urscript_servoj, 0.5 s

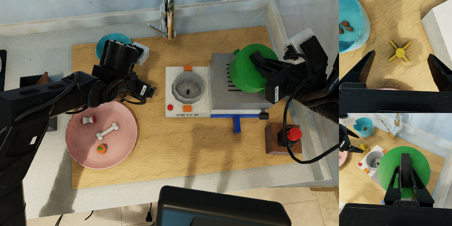R joints 23 94 -81 -2 12 -19, 481 -120 238, 64 57 -52, 67 -75 1, 14. L joints -22 111 -85 9 8 5, 482 170 65, 50 -17 -85, -34 -94 -1, 92. Camera 208 44 702, 30 4 -95, 13 -99 0
servoj([0.4093, 1.6462, -1.4167, -0.0435, 0.2094, -0.3321]) # right
rq_move(217) # right
servoj([-0.3788, 1.9395, -1.4900, 0.1584, 0.1414, 0.0930]) # left
rq_move(1) # left

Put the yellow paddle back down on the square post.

rq_move(255) # right
servoj([-0.3759, 1.9546, -1.4951, 0.1490, 0.1411, 0.0930]) # left
rq_move(11) # left
